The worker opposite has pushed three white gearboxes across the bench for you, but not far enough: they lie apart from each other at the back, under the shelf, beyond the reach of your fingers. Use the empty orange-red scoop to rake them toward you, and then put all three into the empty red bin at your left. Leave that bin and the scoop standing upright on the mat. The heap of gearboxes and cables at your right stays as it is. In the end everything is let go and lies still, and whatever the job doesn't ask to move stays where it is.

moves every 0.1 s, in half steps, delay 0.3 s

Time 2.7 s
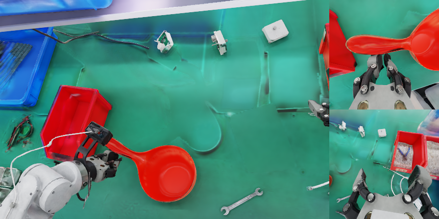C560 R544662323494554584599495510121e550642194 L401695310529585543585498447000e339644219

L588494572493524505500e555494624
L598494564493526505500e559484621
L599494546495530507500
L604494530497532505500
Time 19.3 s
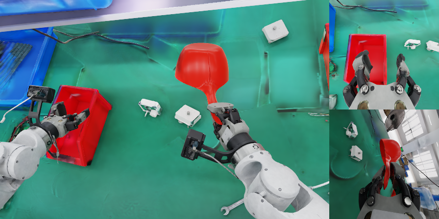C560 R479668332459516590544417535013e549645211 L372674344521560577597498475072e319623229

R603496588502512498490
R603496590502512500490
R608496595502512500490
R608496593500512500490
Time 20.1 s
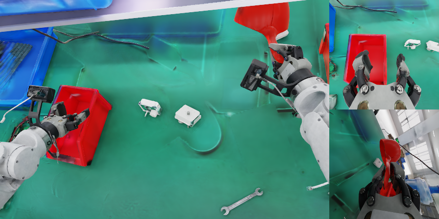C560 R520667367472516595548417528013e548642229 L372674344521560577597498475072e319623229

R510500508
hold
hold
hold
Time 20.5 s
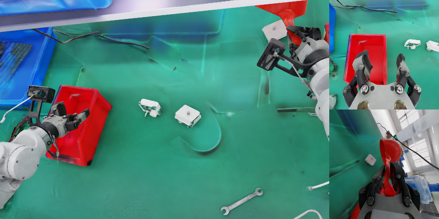C560 R530666375475516596549417527013e546641237 L372674344521560577597498475072e319623229

hold
R500516500
R500528502
R500556502
R501572504
R495576493
R489564484
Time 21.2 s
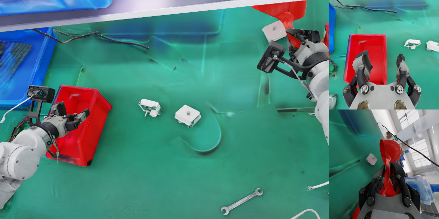C560 R530670375475516596549417526013e545642238 L372674344521560577597498475072e319623229

R476538462500498500490
R466522442
R458508421500496500490
R453504405
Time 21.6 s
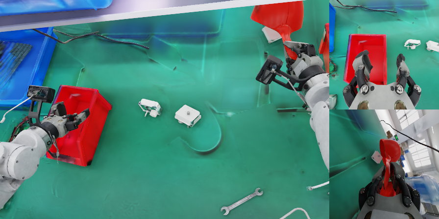C560 R528682374475516596549417526013e541644238 L372674344521560577597498475072e319623229

R450506400498494500490
R450504402498492500490
R452504400
R449504396500496500490
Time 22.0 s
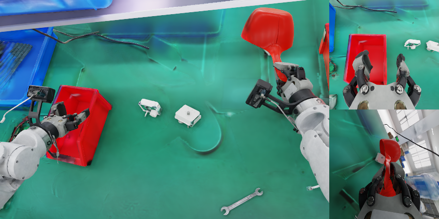C560 R519683358473515595548417527013e546646224 L372674344521560577597498475072e319623229

R445506397498492500490
R450506402498494498490
R450504402498494498490 L513500502496498503535
R445504397498494500490 L525502503491498504535
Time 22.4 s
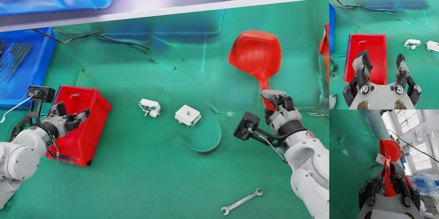C560 R508683339469515594547417529013e551644210 L372674344521560577597498475072e319624229

R445506397498494500490 L561498508478498504524
R445508399498494500490 L584498512469496506506
R448506400498494500490 L616504522466496505500
R448506400496494501490 L631518525464494505500
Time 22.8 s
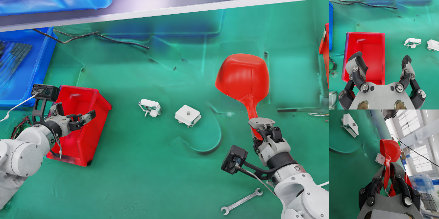C560 R498683320466515593545416530013e554639199 L375676343518566573597499477103e322626234

R461500428496494501490 L629538523472494503500
R477492456 L616552522482494504500
R504466501 L590566511488492502500
R518444531 L577564509492494502500
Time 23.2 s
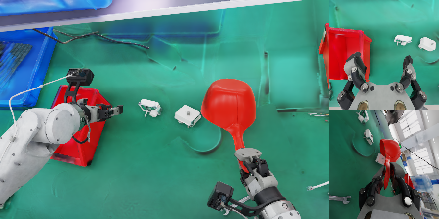C560 R488683302463516592544416532013e556634192 L396681346512583554598498482106e336635255

R526420548 L548548507494496501500
R523412544 L533530504
R516428529 L513512504
R510444518 L506504501
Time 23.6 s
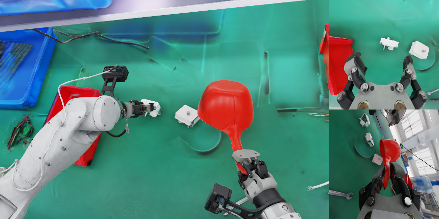C560 R489677303462517591545417534013e559630192 L414693348508588547599498487106e352640265

R504472507
R500488502 Le507506496
Le507506496
hold
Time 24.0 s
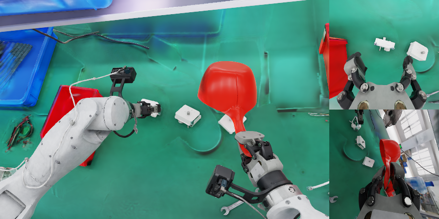C560 R491664308462516591545417533013e563624195 L417696348508588546599498488106e356641266

hold
hold
L499514506500506500500
L500528512500512500500
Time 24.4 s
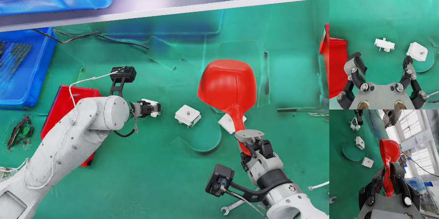C560 R491663308462516591544417533013e564624195 L417695348508588547599498488106e357642265

L500552520498522500500
L502566528498530500500
L500564529500522500500
L501554526500514500500
L505536515498506500500
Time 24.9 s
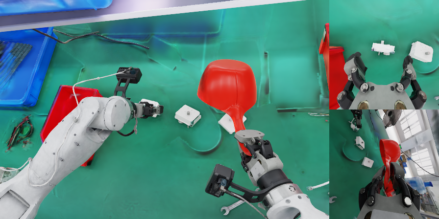C560 R491663308462516591544417533013e564624195 L418703352514588545597498475106e358642265

L502518510
L504506507502500500460
L503504505502502500460
L502502502500502500460
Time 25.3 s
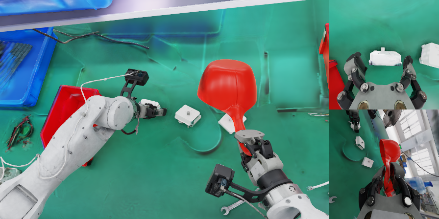C560 R492663308462516591544417533013e564624195 L418712356518588543594498467106e361643267

L498502500500500502460
L498502500500500502460
L498502500500500500460
L498502498500500500460
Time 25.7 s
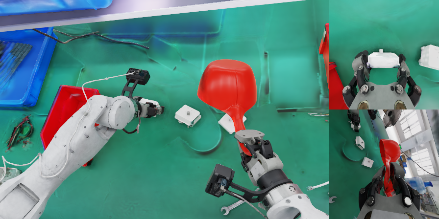C560 R492663308462516591544417533013e564624195 L418713357518588544594497466074e362643267

hold
R498496502496498509490 L498498498
R495494503491496516490 L496492499
R491490506482492530490 L492480500
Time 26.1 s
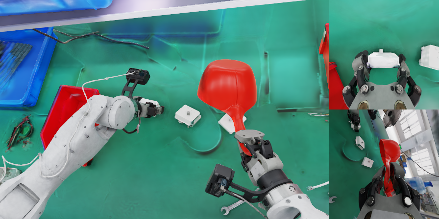C560 R492663308462516591544417533013e564624195 L418713357518588544594498466074e362643267

R485484509474490544490 L492468502
R485482515469488557490 L488452502
R483488516462486567490 L484442503
R485488519462488567490 L470428504
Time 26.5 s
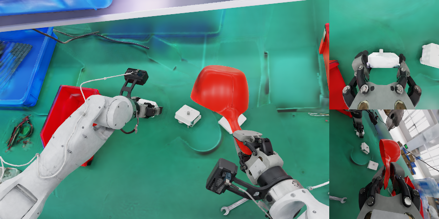C560 R489663308455519587556430544013e564623196 L417711356517588543594498466074e360642267

R485488519464490564490 L462418503504498497490
R485494515460490565490 L452418505506498499490
R484498513456490566490 L451424501506498499490
R485506499450494557490 L445432499
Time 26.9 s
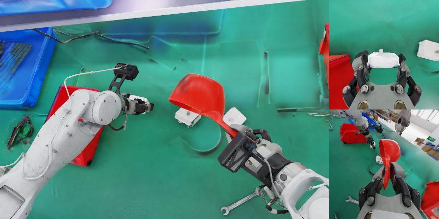C560 R484661309437517576573478565012e563626197 L411700356517588543594498466074e354640267

R485512485444498548490 L443434499505498497490
R482520463434498540490 L437442500505498497490
R482528449425498533490 L433452499505498497490
R482532442424496529490 L424464499506496499490
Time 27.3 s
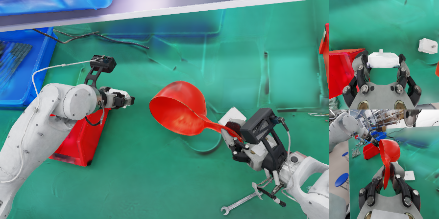C560 R481662309427512567567533567012e560631199 L400686356517587546595498468074e344635264

R485532444428496529490 L422474497506496499490
R487536445428498529490 L411486495504494499490
R485540446428498529490 L399494496506494499490
R490548459442500524490 L405496494506494499490
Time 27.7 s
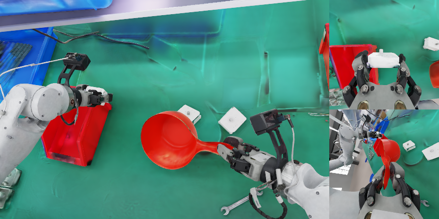C560 R477667299421527556552577537012e563627199 L386678355517585549595498470074e334630259

R493552473455502519490 L415498494504494499490
R495556487468504513490 L436498496
R497556496479506508490 L444498497502496500490
R498544500489504506490 L465498499
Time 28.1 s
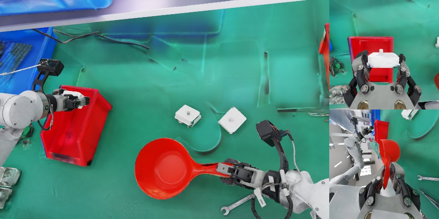C560 R475675289415534541536593497012e562628199 L367677354516584553597498474074e325625251

R496532501495502505490 L477498498
R496518503 L492496500
R498512500 L496496501
R498504500 L502496502
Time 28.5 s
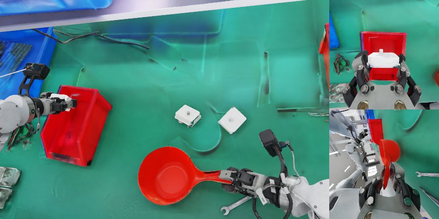C560 R475685288415535538531594484012e559633199 L358677354515583554597498476074e322622247

L502496502
L502496502
L502496502
L502496502
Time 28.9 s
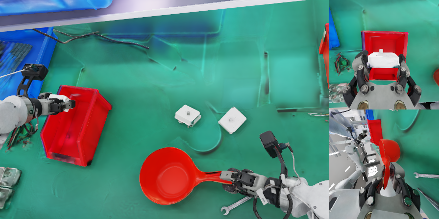C560 R475687288415535538531594483012e558634199 L357677354515583554597498476074e321622246

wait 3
R500500500500500500540 L503512504
R500500500500500500540 L504524507
R500500500500500500540 L505554513496500501490
R500500500500500500522 L508576519492502502490
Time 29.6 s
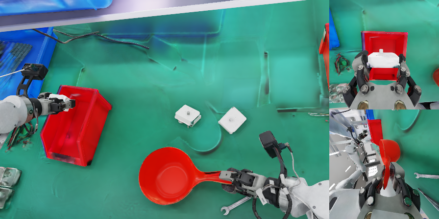C560 R474687288414535538530594483016e558635199 L357677354515583554597498476074e322622247

R500500500500500500508 L511588522490502502490
L511588524492502502490
L508582521492502502490
L505576517491500504490
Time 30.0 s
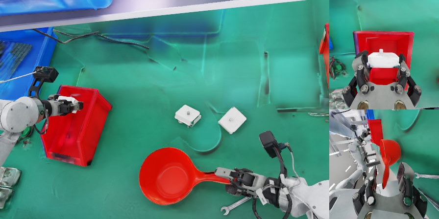C560 R474687288414535538530594483059e558635199 L358689357515585551597498475074e326627250

L503560516493500504490
L504548511
L499530506
L500516502
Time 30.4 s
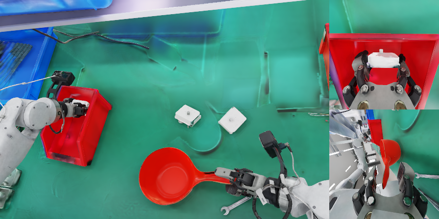C560 R474687288414535538530594483060e558635199 L360704361514588546596498474074e334632256

L501508504498500500514
L500506502498500500513
L500504500498500500511
hold
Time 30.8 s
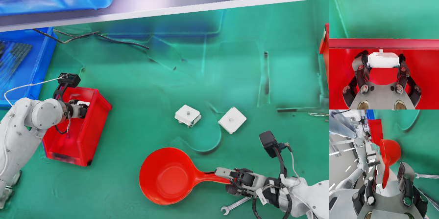C560 R474687288414535538530594483060e558635199 L360709362514588545596498474074e337634259

hold
hold
hold
hold
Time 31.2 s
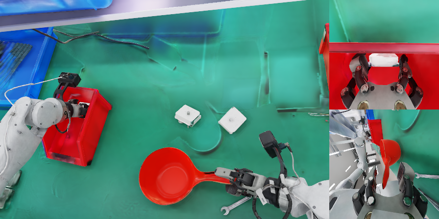C560 R474687288414535538530594483060e558634199 L360710362514588544596498474085e337634259

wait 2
R511498496 L500488498
R521494492500498500500 L499478494
R547486482500494502500 L496448493506500499500
R568480474503492504500 L495430487508498498500
R580484474502492502500 L497400486510500498500
R578484470500492502500 L503382485512500498500
R559488480 L526388487510504498500
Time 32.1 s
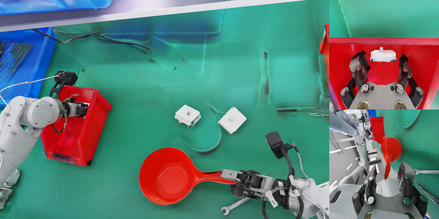C560 R480684286412531536528595485060e560631198 L360703361514588546597498474085e334632257

R542494486500496498500 L551410482506508499500
R519498492 L585446477502512498526
R510502498 L607470475502514498526
L633492470500518500517
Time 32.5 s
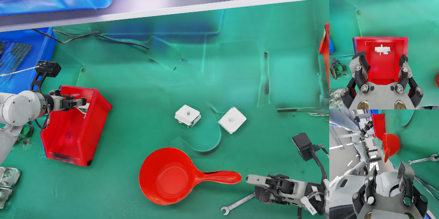C560 R493680281410529532527596488060e565622197 L362682358515585551596498473085e327627253

L646498465500520500500
L646504465500520498500
L637510469500518498500
L635524469498518500500
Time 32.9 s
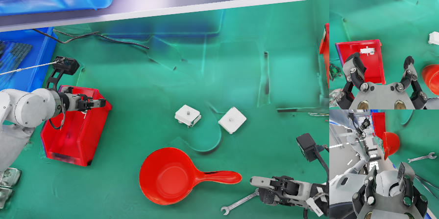C560 R494680280410529531527596488060e566621197 L384678353520585549593499464110e331629256

L638536466496520501500
L638550465495520503500
L634556465493518504500
L617550471494516501500
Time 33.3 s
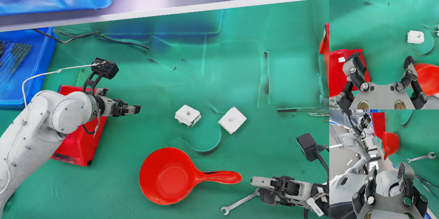C560 R494680280410530531527595488060e566621197 L411681346526585545588498452110e342635262

L595542477495514503500
L564530485496510503500
L547520489498508500500
L520510496
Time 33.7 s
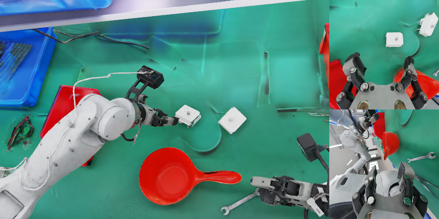C560 R494680280410530531527595488060e566621197 L436691340530587538581498442110e357641267

L508504498
hold
hold
hold
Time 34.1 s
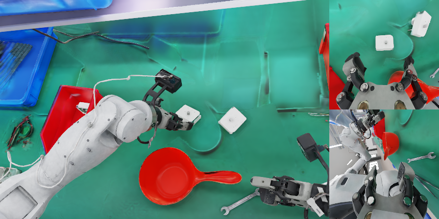C560 R494680280410530531527595488060e566621197 L444695338531588536579498438110e363642269

L505512507500498500491
L509526513500498500491
L516552521500498500493
L522570528
L521568524
L516556521
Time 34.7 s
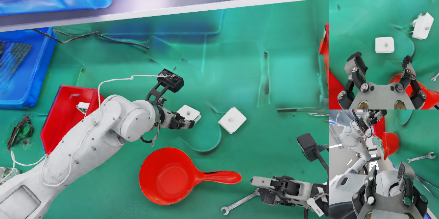C560 R494680280410530531527595488060e566621197 L446699341531588537579498439103e366642269

L509536515
L504520507
L501510504500498500460
L503506504500498500460
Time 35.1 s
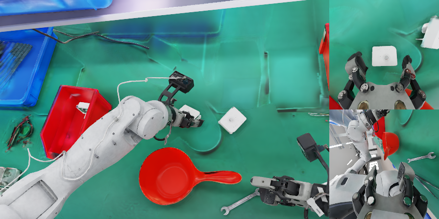C560 R494680280410530531527595488060e566621197 L450710345531588537579498439102e373643270

L500504502500498500460
L498502500500500500460
L496502499498500500460
L496502499498500500460
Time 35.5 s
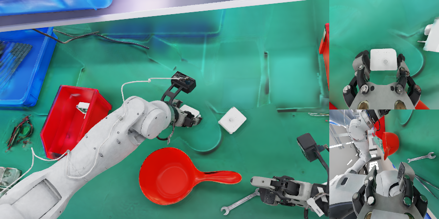C560 R494680280410530531527595488060e566621197 L451712346530588537580498440072e375643270

L496502499
L498502500
hold
hold
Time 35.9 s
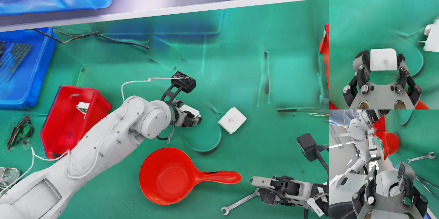C560 R494680280410530531527595488060e566621197 L451712346530588537580497440072e376643271

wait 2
L494490499
L490478500
L469448500502498500490
L457426498504496497490
L418416498505492497490
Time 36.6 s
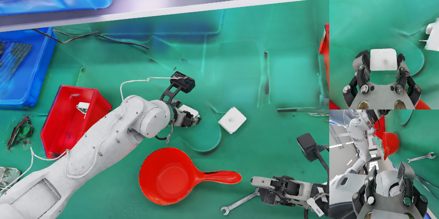C560 R494680280410530531527595488060e566621197 L449712346529589536580498440072e374643271

L391414495505488497490
L373418495505486497490
L374422494505486495490
L372428493505486497490
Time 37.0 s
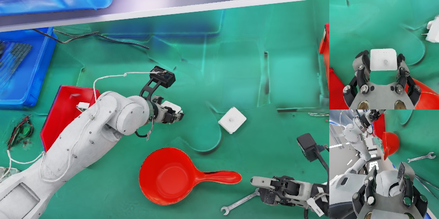C560 R494680280410530531527595488060e566621197 L435699346528588538583498444072e361641269

L370430493507484496490
L368446494507484496490
L364462494506486499490
L354480492504484499490
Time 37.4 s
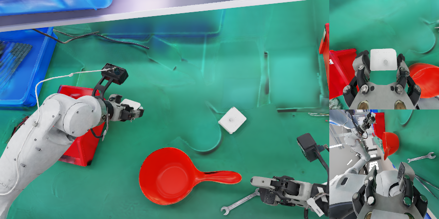C560 R494680280410530531527595488060e566621197 L408684345525586544589498454072e340635260

L345490492506482499490
L353498490504484501490
L369502489504486501490
L409502492502490500490
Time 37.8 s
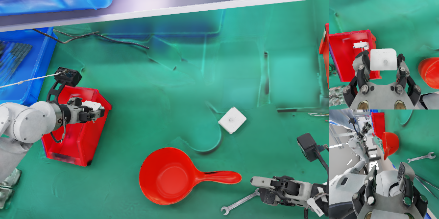C560 R494680280410530531527595488060e566621197 L380677344521584550594497465072e324625248

L439504492e486482472
L477500496e497498484
L494500499
L506500499
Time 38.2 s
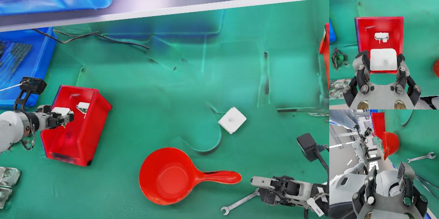C560 R494680280410530531527595488060e566621197 L356677342517583553596498473072e315614238

L506498499
L504498499
hold
hold
hold
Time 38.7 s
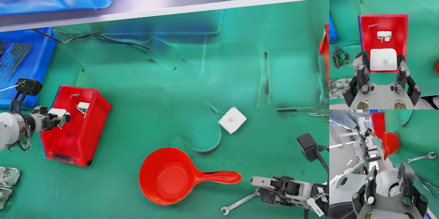C560 R494680280410530531527595488060e566621197 L354678342517583553596498473072e315614237

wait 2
L500516502
L501534504498498500490
L501574506492498502490
L504600509490500502490
L506606509488500502490
L505596513488498502490
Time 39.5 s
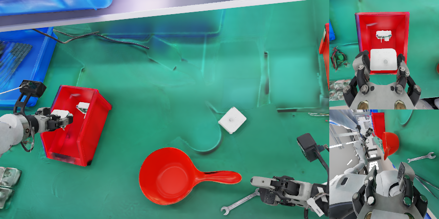C560 R494680280410530531527595488060e566621197 L355683342516584552596498473072e317617237

L503576516490498502490
L503564516492500502490
L500540512
L502520508
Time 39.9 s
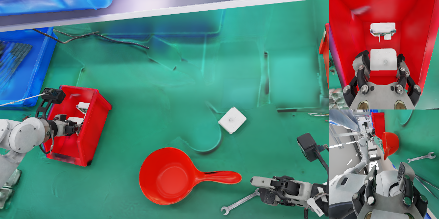C560 R494680280410530531527595488060e566621197 L356702344515588546596498473071e324627242

L499508504500498500514
L500506502500498500513
L498504502500500500511
hold
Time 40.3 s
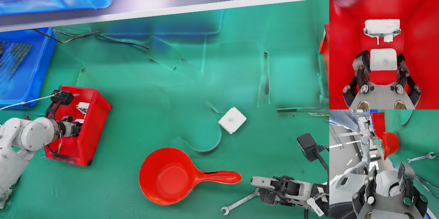C560 R494680280410530531527595488060e566621197 L356709346514589544596498473072e328631246

hold
hold
hold
L500490498
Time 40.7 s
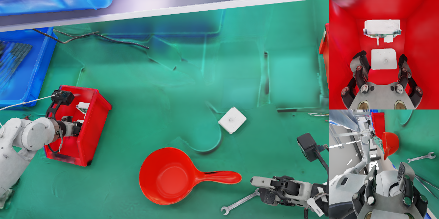C560 R494680280410530531527595488060e566621197 L356710346514589544596498473083e328631246

L499480494
L498450490504500499500
L495426485506500499500
L497398486510500498500
L499382486510500498500
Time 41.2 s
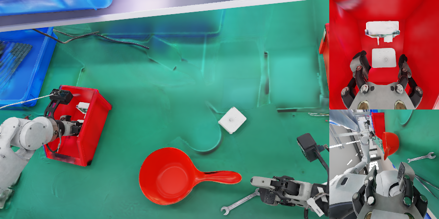C560 R494680280410530531527595488060e566621197 L356707346514589544596498473083e326629245

L526392487508506498500
L551410488506510499500
L593448486502514500518
L620472488502516500518
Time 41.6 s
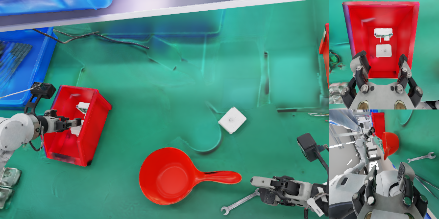C560 R494680280410530531527595488060e566621197 L356687343516586549596498474083e319621241

L648490487502520498512
L652496486502522498500
L656498485500522498500
L654498486500522498500
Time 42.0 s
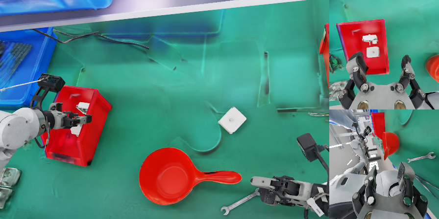C560 R494680280410530531527595488060e566621197 L374678341520585549594499465099e321622244

L655500488500522498500
L652504486500522500500
L648516487498522500500
L646526485498522500500
